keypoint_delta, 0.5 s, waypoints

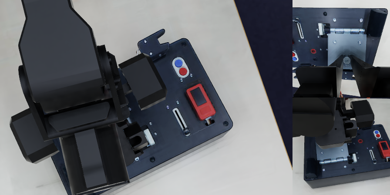R -69 643 117, 0 100 3, -89 1 -45, 12. Camera 764, 0 98 22, 100 0 0

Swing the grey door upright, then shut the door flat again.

R497516507496501495504501499
